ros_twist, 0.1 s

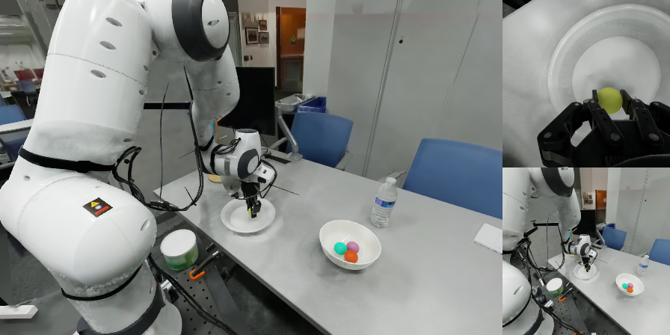R 428 263 41, -1 2 -100, 18 98 1, 39. Camera 92 -326 625, 44 75 -49, 84 -54 -6

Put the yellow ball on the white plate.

twist: {linear: {x: 0.000, y: 0.002, z: -0.016}, angular: {x: 0.00, y: 0.00, z: 0.00}}
gripper: {position: 0.020}
